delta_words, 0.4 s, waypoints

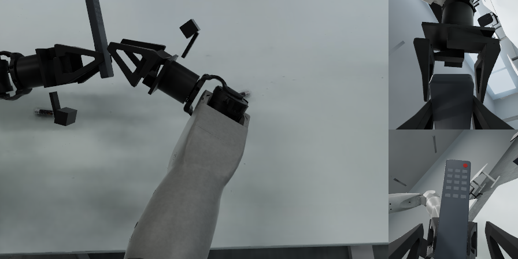R -128 602 423, -85 -26 45, 9 78 62, 67. L -163 615 408, 98 -18 8, 11 82 56, 38. Camera 805, 0 91 41, 100 0 0

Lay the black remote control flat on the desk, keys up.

R left 1 up 1 tipaway 1 cw 1 open 1 L left 7 down 4 away 3 tipaway 5 ccw 2 tipright 1 close 38
